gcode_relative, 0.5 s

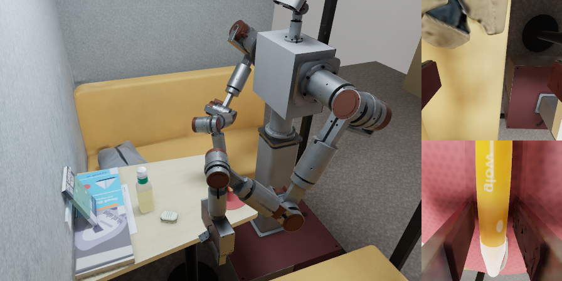R 298 87 21, -7 23 -97, -24 -95 -21, 29. L 473 435 117, 1 1 -100, 4 -100 -1, 84. Camera 698 1011 958, -28 -78 -56, -94 34 0

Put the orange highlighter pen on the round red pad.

T1 G91 G1 X-0.2 Y0.0 Z22.0 A-0.1 B0.0 C0.0 S53.9
